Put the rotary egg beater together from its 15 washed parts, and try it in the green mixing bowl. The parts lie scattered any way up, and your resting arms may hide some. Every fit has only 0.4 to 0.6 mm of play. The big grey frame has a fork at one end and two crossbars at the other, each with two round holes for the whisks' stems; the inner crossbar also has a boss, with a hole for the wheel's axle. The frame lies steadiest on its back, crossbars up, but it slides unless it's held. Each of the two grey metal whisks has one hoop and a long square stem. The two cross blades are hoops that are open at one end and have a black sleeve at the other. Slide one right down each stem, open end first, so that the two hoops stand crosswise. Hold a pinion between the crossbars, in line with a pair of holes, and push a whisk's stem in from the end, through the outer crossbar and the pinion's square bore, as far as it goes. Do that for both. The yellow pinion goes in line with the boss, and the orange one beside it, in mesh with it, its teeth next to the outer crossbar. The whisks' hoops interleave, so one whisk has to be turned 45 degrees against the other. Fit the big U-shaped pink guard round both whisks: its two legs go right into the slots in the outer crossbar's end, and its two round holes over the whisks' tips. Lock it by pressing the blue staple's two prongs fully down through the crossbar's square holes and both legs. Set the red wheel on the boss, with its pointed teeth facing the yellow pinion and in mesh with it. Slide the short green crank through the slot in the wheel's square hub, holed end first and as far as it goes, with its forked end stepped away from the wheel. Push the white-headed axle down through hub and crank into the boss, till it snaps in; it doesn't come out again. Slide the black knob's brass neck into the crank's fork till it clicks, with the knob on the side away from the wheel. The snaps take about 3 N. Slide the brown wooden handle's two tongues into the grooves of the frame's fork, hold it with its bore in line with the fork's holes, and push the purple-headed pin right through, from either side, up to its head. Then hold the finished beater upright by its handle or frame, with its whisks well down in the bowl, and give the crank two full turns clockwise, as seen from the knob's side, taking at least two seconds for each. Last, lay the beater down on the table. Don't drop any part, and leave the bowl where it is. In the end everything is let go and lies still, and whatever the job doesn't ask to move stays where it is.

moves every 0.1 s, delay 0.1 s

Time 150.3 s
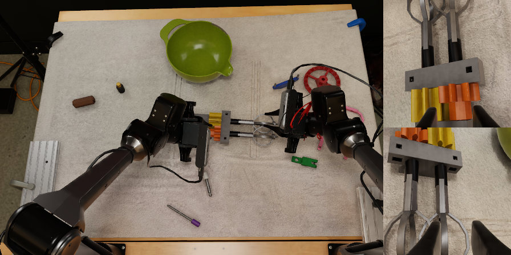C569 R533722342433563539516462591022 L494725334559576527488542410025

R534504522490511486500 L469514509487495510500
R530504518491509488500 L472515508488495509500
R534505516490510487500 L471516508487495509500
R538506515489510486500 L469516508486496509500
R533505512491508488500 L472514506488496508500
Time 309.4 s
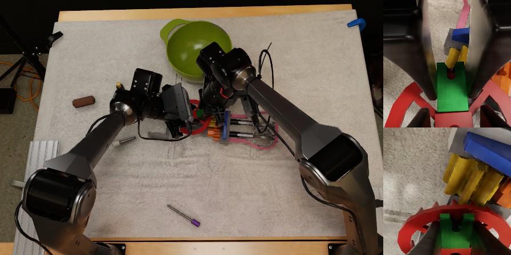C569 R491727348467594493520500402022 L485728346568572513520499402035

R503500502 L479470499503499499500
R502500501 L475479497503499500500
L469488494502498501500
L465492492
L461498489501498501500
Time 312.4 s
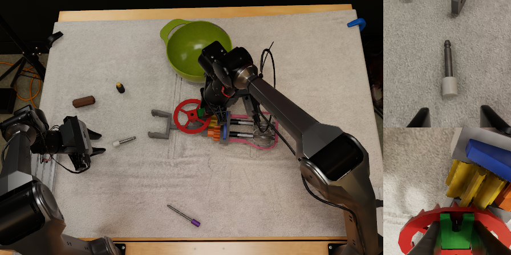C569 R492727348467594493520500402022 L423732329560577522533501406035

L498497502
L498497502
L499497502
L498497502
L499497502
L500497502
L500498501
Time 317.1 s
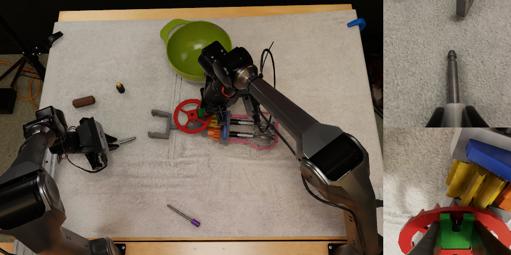C569 R492727348467594493520500402022 L431740332561576522534500406014

L503462507495493498490
L506468509492490497490
L509477510488486495490
L511482512486484495490
L511484513485483494490
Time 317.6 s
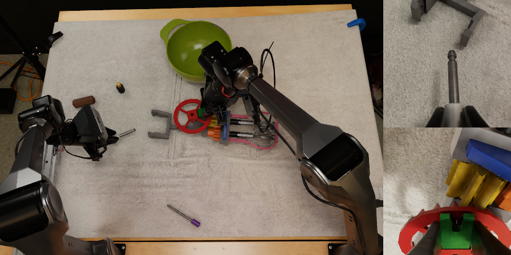C569 R492727348467594493520500402022 L433730334562576519544486411014

L512485513485482494490
L512486513484482494490
L512487512483482494490
L513487512483483495490
L513488512483483495490
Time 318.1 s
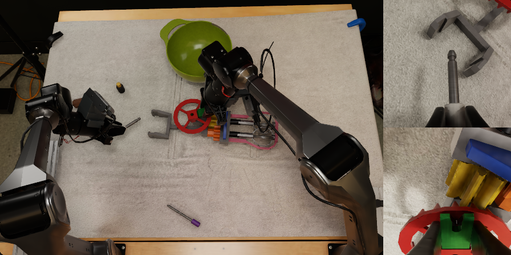C569 R492727348467594493520500402022 L439726338563576517562464431014

L514488511483483495490
L514489511483482495490
L514489510483482495490
L514488510483483495490
L514488510483483495490
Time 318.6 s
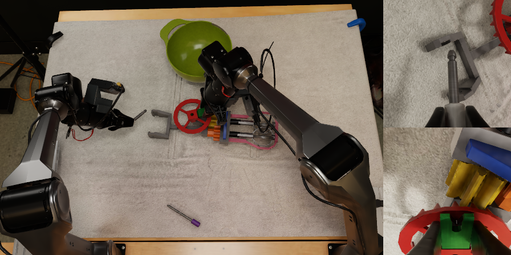C569 R492727348467594493520500402022 L445723342564576513573446459014

L515488510483483495490
L516488510482483495490
L516488509482483496490
L516488508482483496490
L516487508483483496490
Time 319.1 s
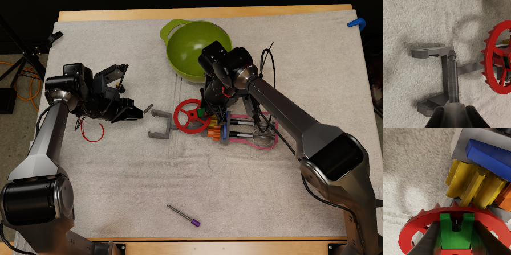C569 R492727348467594493520500402022 L452720345565575509576435493014

L517487508483483496490
L517487508483484497490
L517488507482484497490
L517488506482484497490
L518488505482483497490
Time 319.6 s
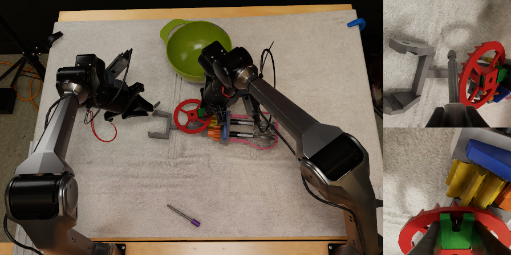C569 R492727348467594493520500402022 L459717347567574504571435528014

L518487505482483497490
L518487505482483498490
L518487505482484498490
L518487504482484498490
L519487504482484498490
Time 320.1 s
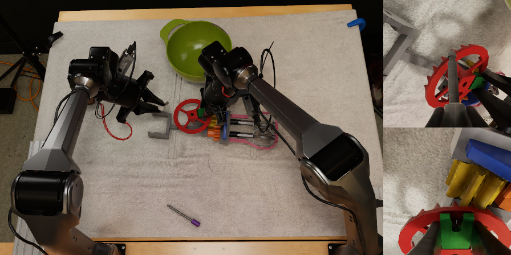C569 R492727348467594493520500402022 L467714349568573500559445560014

L519487503482484499490
L519487503482484499490
L519486502482484499490
L519486501481484499490
L519486501481484499490
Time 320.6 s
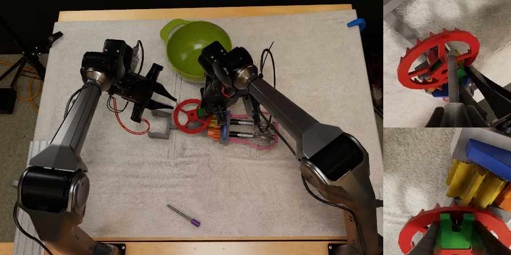C569 R492727348467594493520500402022 L475711349569572496542465584014

L520487500481484500490
L520487500481484500490
L518488500483485500490
L513490500488489500490
L510494501491491500490
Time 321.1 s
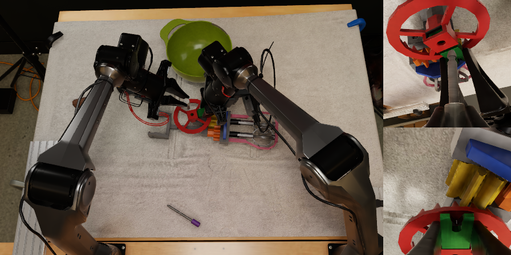C569 R492727348467594493520500402022 L483708349570571492522489597014

L508498501493493500490
L508499502493493500490
L506499503496496500490
L503500503
L502502503
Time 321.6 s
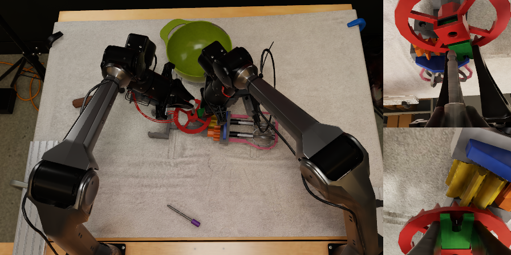C569 R492727348467594493520500402022 L486709348570570489513502599014

L501503504501499500490
L501503503
L500502502
hold
L500498501
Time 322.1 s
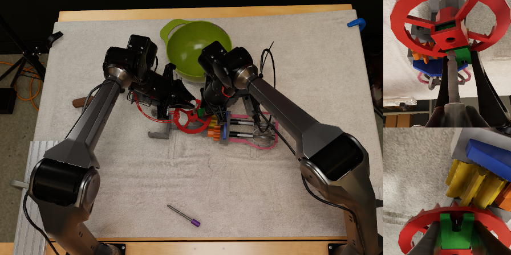C569 R492727348467594493520500402022 L486710349570570490513502599014

L500498501
L500498501
L500498501
L500498501
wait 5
L497500500
L494501500501500501490
L493502500
L493502500
L494501500
L495501500
L495501500
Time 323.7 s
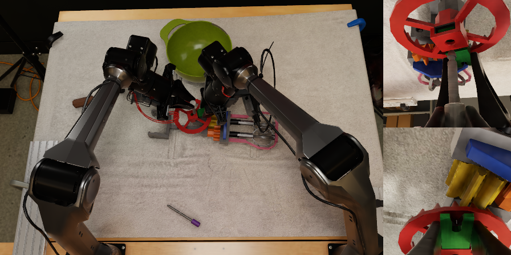C569 R492727348467594493520500402022 L486711349570570490513501599014

L496501500
L496501500
L496501500
L497500500
hold
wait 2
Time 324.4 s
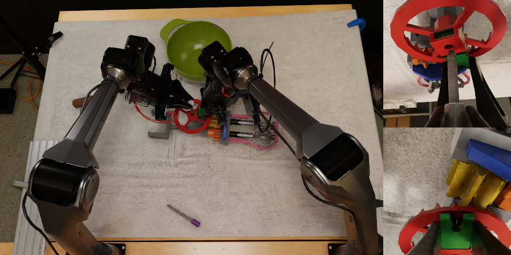C569 R492727348467594493520500402022 L485711349570571490513501599014

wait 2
L501501499
L501503498
L500503499
L500503500
L501501502
L501501502
L501501502
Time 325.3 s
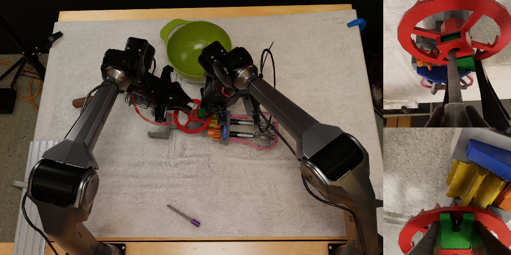C569 R492727348467594493520500402022 L484712348570571490513502599014

L501501502
L500502502
L500502501
L500502501
L500502500
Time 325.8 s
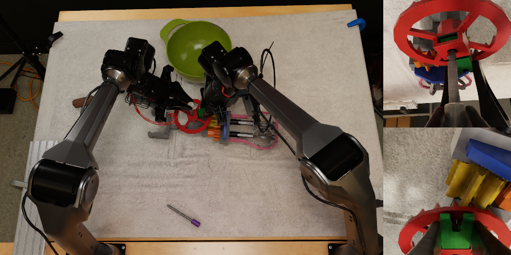C569 R492727348467594493520500402022 L485712348570571490513501599014

L501505500
L501508500
L501508500
L501509501
L501511500
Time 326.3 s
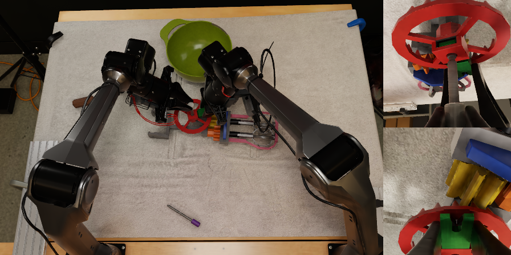C569 R492727348467594493520500402022 L485713349570571491513500599014

L500511500
L500513500
L500514499
L500514499
L500512500
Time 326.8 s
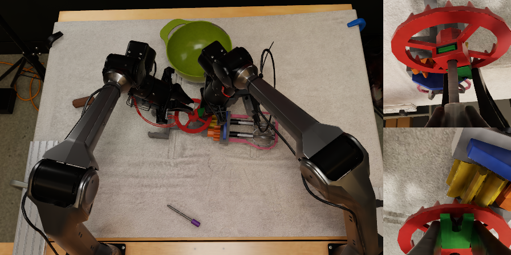C569 R492727348466594494520500402022 L485715349570571492513498599014

L500510500
L500508500
L500507500
L500507500
L500507500
L500506499
L500506499
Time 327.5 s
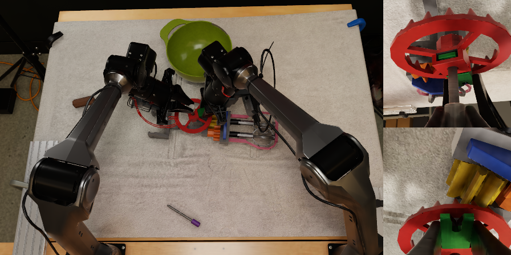C569 R492727348466594494520500402022 L485717349570571491513499599014

L499502500
hold
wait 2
R500500500500500500514 L503500500
R500500500500500500511 L506501501
R500500500500500500509 L506501501
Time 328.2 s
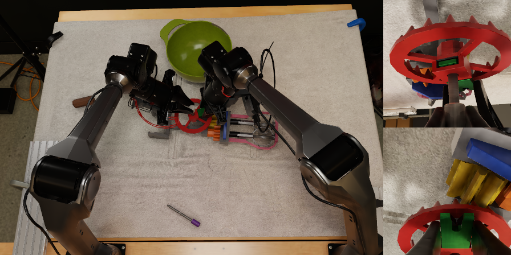C569 R492727348466594493520500402027 L485718349570571491513501599014

L506500501
L505498501
L504497501
L504497501
L504498501
L503498501
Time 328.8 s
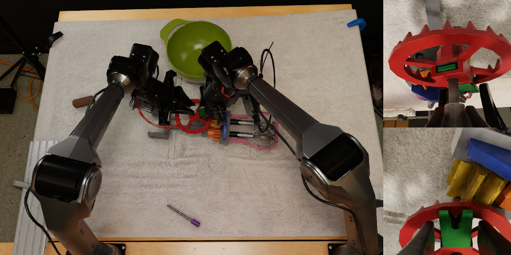C569 R492727348466594493520500402032 L486719349569571490512501599014

L502498501
L501498501
L501498501
L501498501
hold
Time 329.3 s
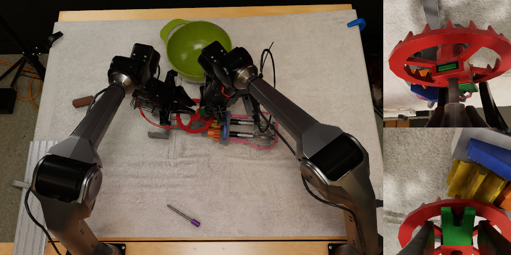C569 R492727348466594493520500402032 L486719349569571491513501599014

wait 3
L500500500
L500501500
hold
L500502500
L500503500
L500503500
L500503499
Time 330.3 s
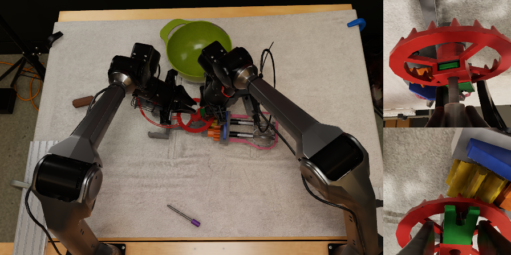C569 R492727348466594493520500402032 L486718349570571491513500599014

L500503499
L500506499499499501490
L499509498
L498512498
L498511497
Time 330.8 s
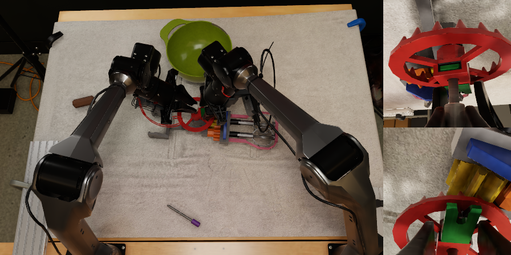C569 R492727348466594493520500402032 L487719350570571492512500599014

L497514496499500503490
L496517496498500504490
L495519495498500504490
L495521495498500504490
L495523495498500504490
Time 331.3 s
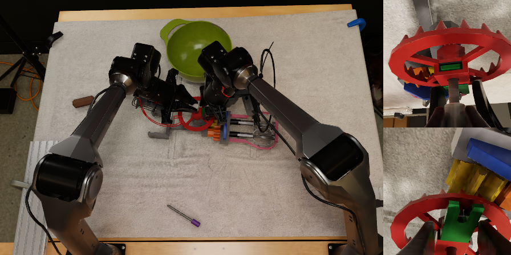C569 R492727348466594493520500402032 L487719350571570492512499599014

L494526495498500505490
L500500500500500500490
L500500500
L499503500
L499503500
L498500500
L497497499
L495496497499500503490
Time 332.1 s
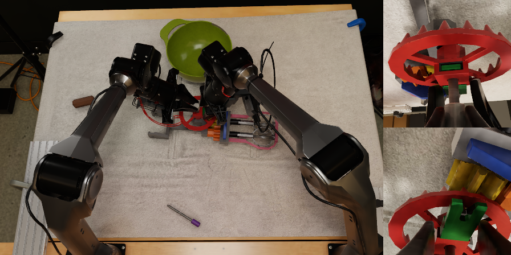C569 R492727348466594494520500402032 L488719351572569492512499599014

L493495496499501504490
L493496495499501505490
L494497497500500504490
L495498498
L496498499
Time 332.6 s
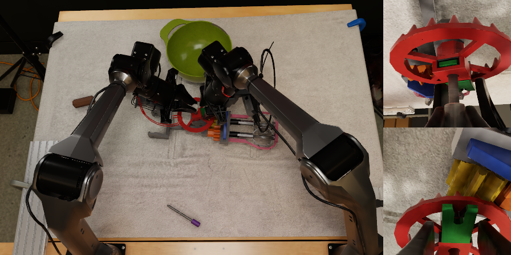C569 R492727348466594494520500402032 L487718350570571491512501599014

L496498499
L496497499
L497497499
L498498499
hold
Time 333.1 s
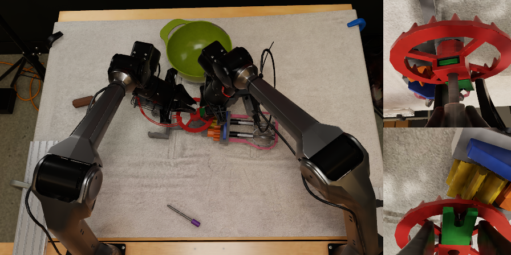C569 R492727348466594494520500402032 L486718349569572491512501599014

hold
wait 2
L499503499500501499490
L500505500
L500504500
L501503500
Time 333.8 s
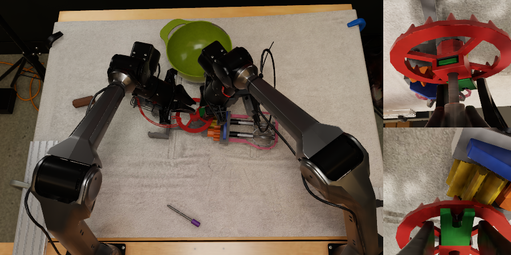C569 R492727348466594494520500402032 L486718349569572491513500599014

L501503500
L501503501
L501502501
L501502501
L501502501
L501502501
L501502500
